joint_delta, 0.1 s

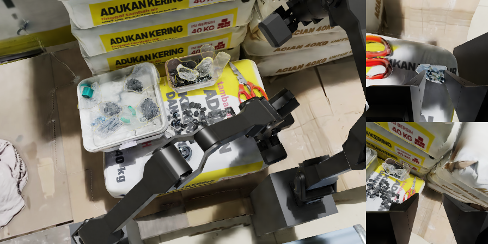R joints 0 86 102 -74 0 -26, 349 -271 379, 52 0 -85, 37 -90 23, 39. L joints -68 142 107 -37 3 14, 188 -233 40, 7 -31 -95, -99 -12 -3, 26. Camera -86 79 1025, 35 -9 -93, -25 -97 0

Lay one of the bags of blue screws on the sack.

R500500500500500500501 L500504498506503501493
